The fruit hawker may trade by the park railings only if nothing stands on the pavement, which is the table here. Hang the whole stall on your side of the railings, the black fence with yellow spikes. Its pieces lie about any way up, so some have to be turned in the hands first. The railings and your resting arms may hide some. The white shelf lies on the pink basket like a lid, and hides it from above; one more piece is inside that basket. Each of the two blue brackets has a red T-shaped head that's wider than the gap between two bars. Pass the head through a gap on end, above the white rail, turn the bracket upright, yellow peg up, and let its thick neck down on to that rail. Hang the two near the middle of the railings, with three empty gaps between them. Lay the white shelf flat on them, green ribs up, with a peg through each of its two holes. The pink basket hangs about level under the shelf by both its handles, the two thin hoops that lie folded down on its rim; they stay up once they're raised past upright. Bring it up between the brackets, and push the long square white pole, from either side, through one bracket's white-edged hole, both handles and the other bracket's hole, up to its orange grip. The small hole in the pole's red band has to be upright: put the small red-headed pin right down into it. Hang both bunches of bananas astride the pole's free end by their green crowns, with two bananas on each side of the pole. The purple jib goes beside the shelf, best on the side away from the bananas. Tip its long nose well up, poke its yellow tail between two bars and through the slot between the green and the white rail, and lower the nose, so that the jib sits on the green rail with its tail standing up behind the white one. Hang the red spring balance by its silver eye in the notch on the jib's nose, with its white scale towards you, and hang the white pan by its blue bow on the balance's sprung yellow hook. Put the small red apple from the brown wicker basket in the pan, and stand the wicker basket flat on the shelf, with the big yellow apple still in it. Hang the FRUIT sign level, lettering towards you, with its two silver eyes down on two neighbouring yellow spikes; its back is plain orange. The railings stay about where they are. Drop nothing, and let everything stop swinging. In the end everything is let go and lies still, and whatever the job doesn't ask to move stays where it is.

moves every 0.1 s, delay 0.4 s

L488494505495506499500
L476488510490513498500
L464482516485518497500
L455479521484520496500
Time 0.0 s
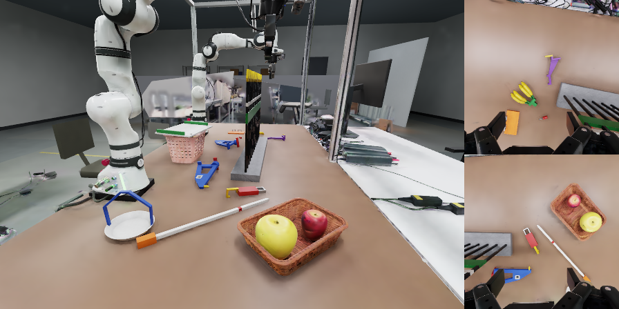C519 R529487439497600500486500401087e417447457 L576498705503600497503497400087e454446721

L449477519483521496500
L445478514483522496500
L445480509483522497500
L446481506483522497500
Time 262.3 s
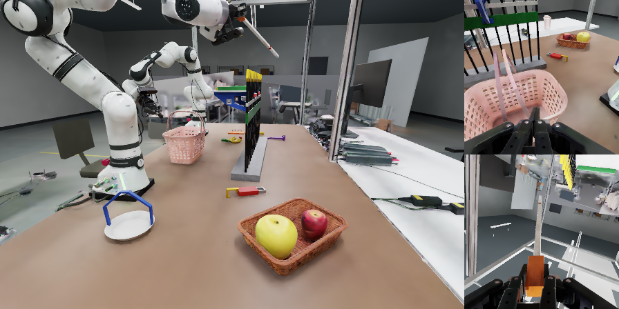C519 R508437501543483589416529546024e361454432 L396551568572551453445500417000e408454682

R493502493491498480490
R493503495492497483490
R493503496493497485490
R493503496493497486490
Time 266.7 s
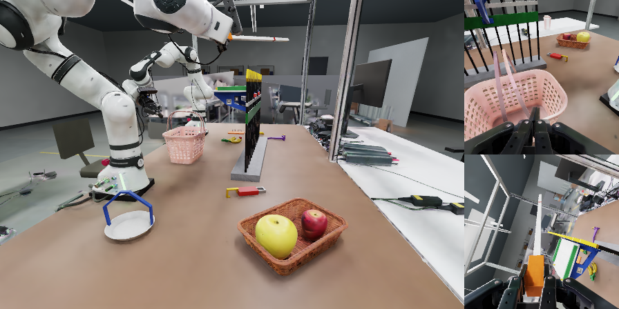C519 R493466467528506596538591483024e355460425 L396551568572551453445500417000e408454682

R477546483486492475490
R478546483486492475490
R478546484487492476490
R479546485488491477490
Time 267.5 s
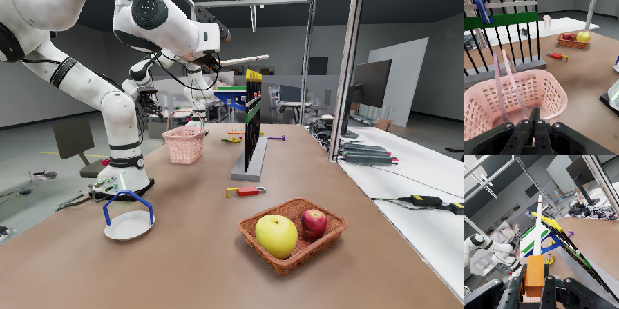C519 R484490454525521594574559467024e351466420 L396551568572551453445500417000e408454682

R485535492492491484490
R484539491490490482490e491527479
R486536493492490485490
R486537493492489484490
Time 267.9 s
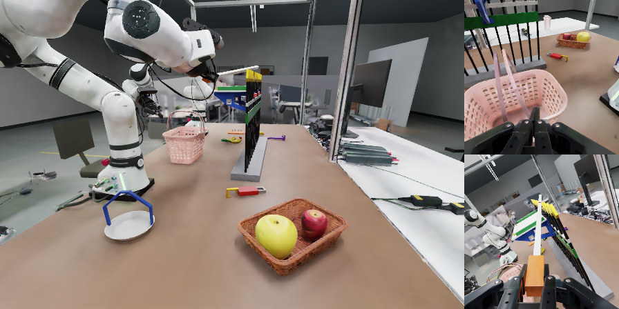C519 R480501448524528593585541466024e348469418 L396551568572551453445500417000e408454682

R487536494492489484490
R488535494492489485490
R492525499495492488490
R493521501496492490490
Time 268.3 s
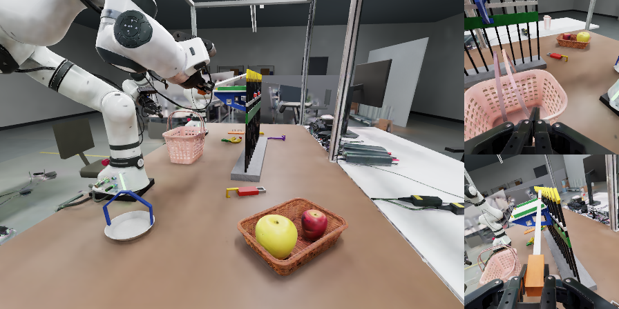C519 R477510443523533592591527468024e347472416 L396551568572551453445500417000e408454682

R494520502496493490490
R494520501496493491490
R495520502496493492490
R496517503497493493490
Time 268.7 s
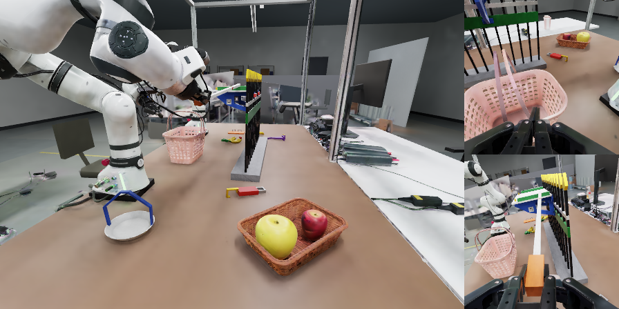C519 R473518439521538590595514473024e346475414 L396551568572551453445500417000e408454682

R497515504498494493490
R497514505498494493490e496520485
R497514505498494493490
R497513505499494493490
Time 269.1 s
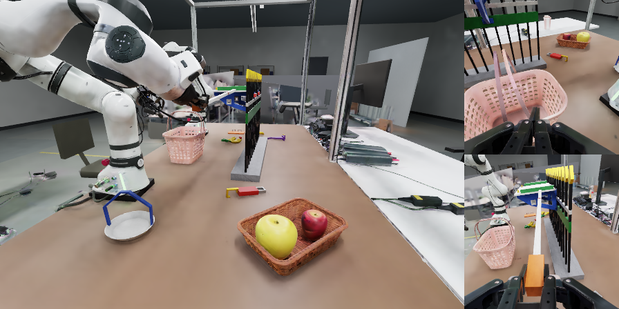C519 R472523437520541589597507475024e345476413 L396551568572551453445500417000e408454682

R499510506500495494490
R500508507500496496490
R501506508500496497490
R501506509500496497490
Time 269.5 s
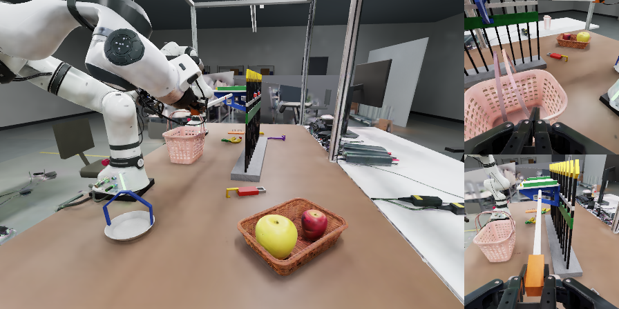C519 R471525436519542589597503478024e345477412 L396551568572551453445500417000e408454682

R501506509500496497490
R501506509500497497490
R501504508501497497490
R502502505
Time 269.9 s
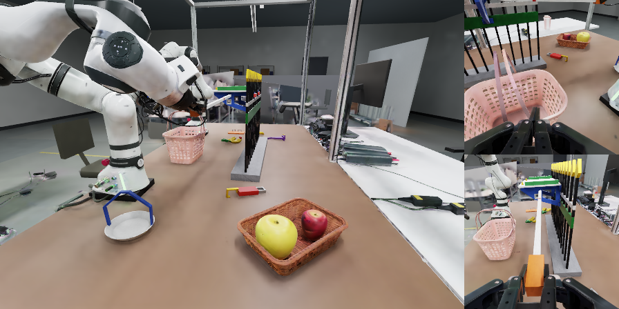C519 R470526435519542589598501478024e344479411 L396551568572551453445500417000e408454682

R502501502
R503500500
R502500499
R503501499
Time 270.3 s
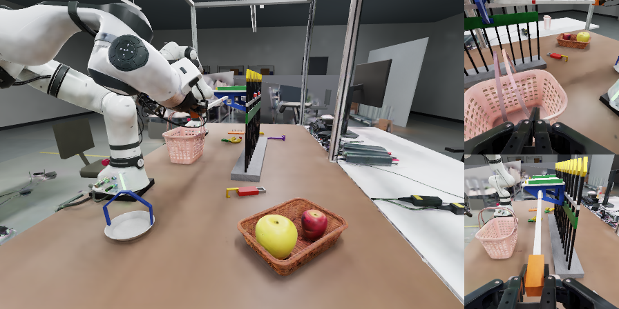C519 R470528437516542589598500482024e344481410 L396551568572551453445500417000e408454682

R502502499
R501502499
hold
hold
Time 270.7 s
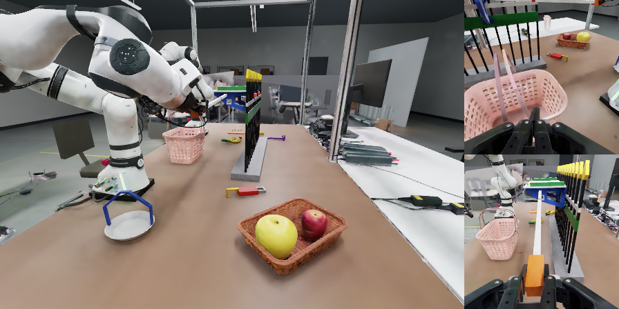C519 R470527438517540590598498483024e344483408 L396551568572551453445500417000e408454682

hold
hold
R500501504496501502490
R501502508495501502490
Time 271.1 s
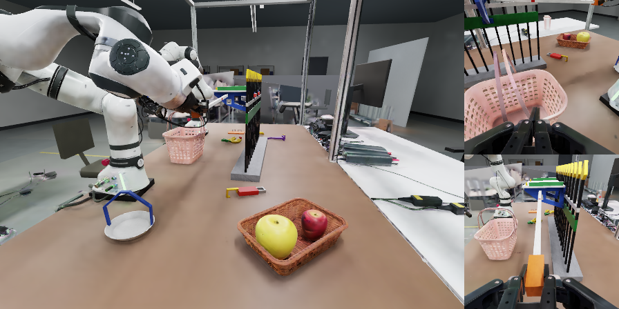C519 R471527438517541590598498482024e344482409 L396551568572551453445500417000e408454682

R501502510493501502490
R500502508495500502490
R499501507496501502490
R500501507496501502490
R500500506497501502490
R500500507498501502490
R500500507
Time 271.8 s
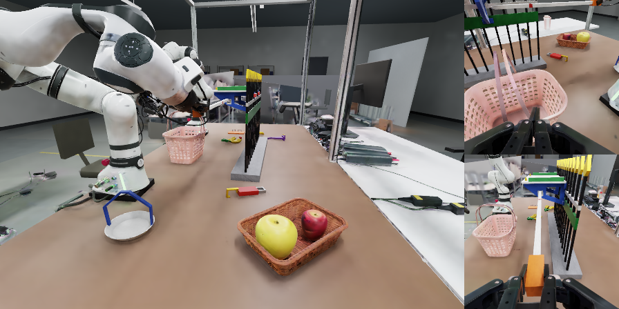C519 R471528440517545588598497482024e344481410 L396551568572551453445500417000e408454682

R500500505
R500499503
hold
hold
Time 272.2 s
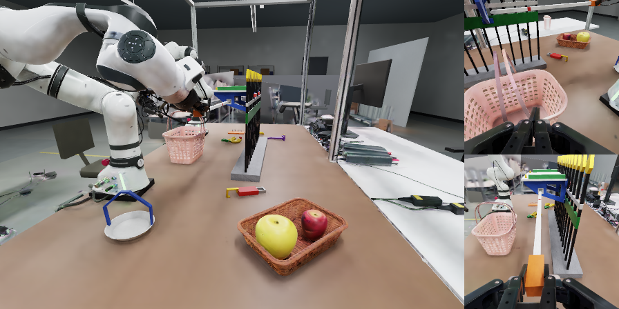C519 R471528442517547587598497482024e343480411 L396551568572551453445500417000e408454682

hold
hold
hold
hold
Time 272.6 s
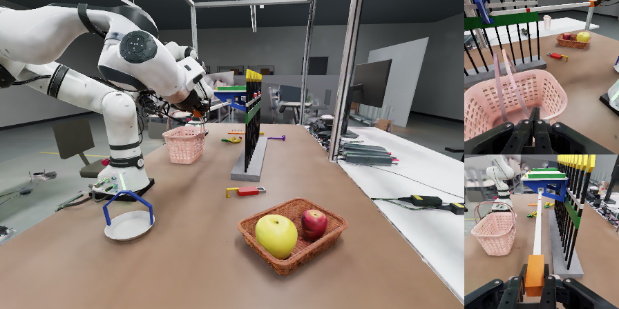C519 R471528443517547586598498482024e343480411 L396551568572551453445500417000e408454682

hold
hold
hold
hold
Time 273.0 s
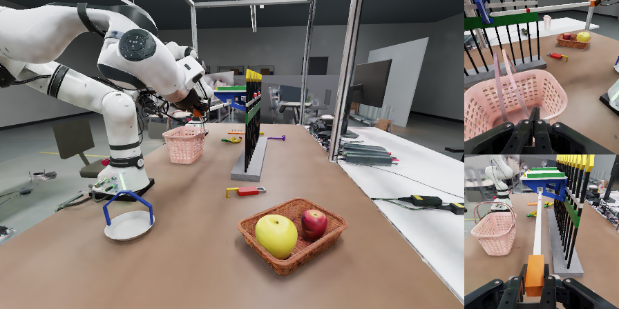C519 R471528443517548586598498481024e343480412 L396551568572551453445500417000e408454682

R501498501
R501496502
R502494502
R502494503
R502495503
R501496503
R501497504
R501498505
R502498506
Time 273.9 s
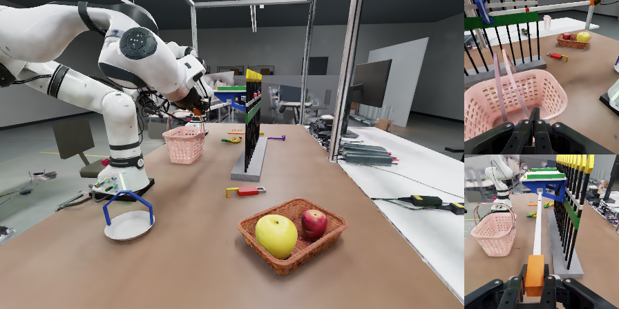C519 R472527444517548586598498481024e343479412 L396551568572551453445500417000e408454682

R502499506
R501499506
R501499506
R501499504
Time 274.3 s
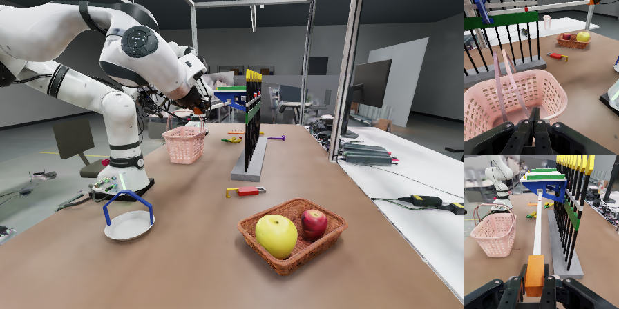C519 R472526445517548586598498481024e343479412 L396551568572551453445500417000e408454682

R501499503
R500499502
R500499502
hold
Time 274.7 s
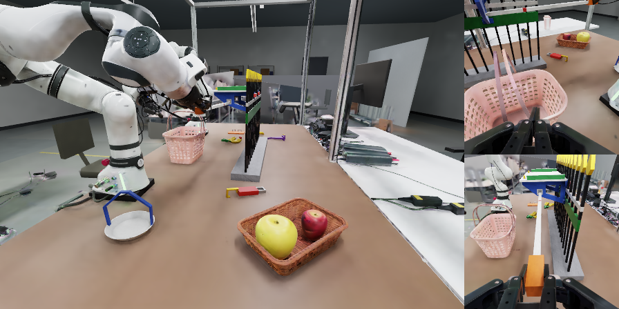C519 R472526446517548586598498481024e343479412 L396551568572551453445500417000e408454682

hold
hold
hold
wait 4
R501499502
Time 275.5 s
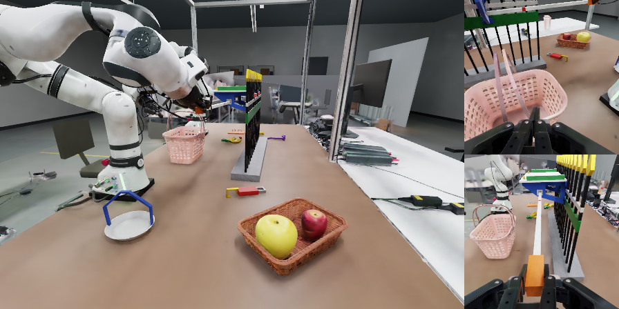C519 R472526447517548586598499481024e343479412 L396551568572551453445500417000e408454682

R501499505
R502500509
R502500511
R502502514
R503502515501500499490
R503503514
R502502510
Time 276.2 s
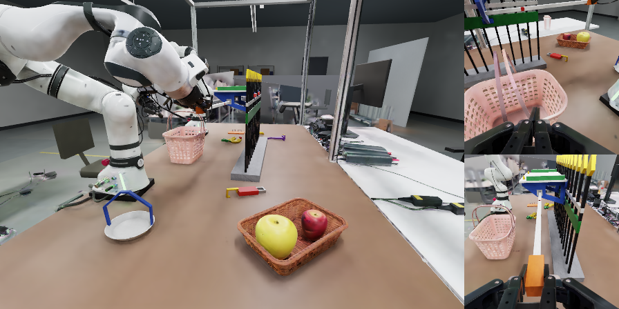C519 R473526449517548586598499481024e343479412 L396551568572551453445500417000e408454682

R502501508
R502500508
R502500509502499498490
R503500510
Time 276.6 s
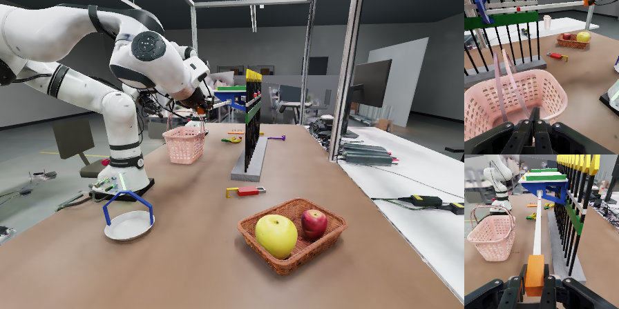C519 R473527453517548586598499481024e343478412 L396551568572551453445500417000e408454682

R503499509
R502498507
R502498505
R502497503
